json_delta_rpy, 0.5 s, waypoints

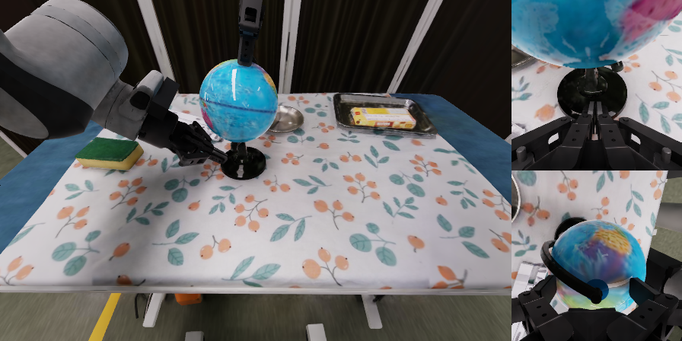R 470 27 205, -36 17 -92, -93 -6 36, 85. L 432 90 31, 6 -79 -62, -100 -7 -1, 1. Camera 96 -2 335, 69 2 -72, 2 -100 0

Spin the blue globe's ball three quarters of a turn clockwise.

{"right": {"position": {"x": 18.4, "y": -12.7, "z": 61.4}, "rotation": {"roll": -0.9, "pitch": 1.6, "yaw": -3.9}}, "left": {"position": {"x": 0.7, "y": 16.4, "z": 27.1}, "rotation": {"roll": 2.0, "pitch": 0.5, "yaw": 0.0}, "grip": 0.49}}
